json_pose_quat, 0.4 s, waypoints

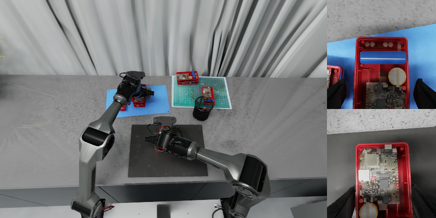R 261 -9 55, 48 -1 -88, -3 -100 -1, 60. L 519 126 52, 54 -3 -84, -8 -100 -1, 80. Camera -95 18 821, 56 -2 -83, -1 -100 2
{"right": {"position": [0.261, -0.009, 0.055], "rotation": [0.000, -0.969, 0.016, -0.247], "gripper": 0.060}, "left": {"position": [0.519, 0.126, 0.052], "rotation": [0.006, 0.958, -0.041, 0.284], "gripper": 0.080}}

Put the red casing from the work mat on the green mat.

{"right": {"position": [0.343, -0.089, 0.118], "rotation": [-0.026, -0.967, 0.042, -0.251], "gripper": 0.048}, "left": {"position": [0.518, 0.126, 0.054], "rotation": [0.007, 0.957, -0.042, 0.286]}}
